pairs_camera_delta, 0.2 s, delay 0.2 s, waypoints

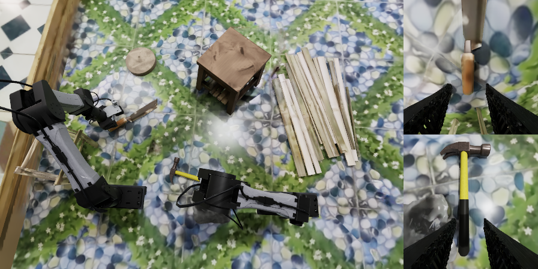R 40 220 894, -42 2 91, 30 -94 16, 51. L -472 -70 975, 11 19 98, 56 80 -21, 61. Camera 1005, -2 -22 -97

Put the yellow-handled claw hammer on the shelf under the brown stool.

R: position x=+13 y=+14 z=-1 rotation rx=-2.5 ry=+0.0 rz=-0.5 grip=+1 | L: position x=+0 y=+1 z=+0 rotation rx=+0.1 ry=+0.2 rz=+0.0 grip=-1
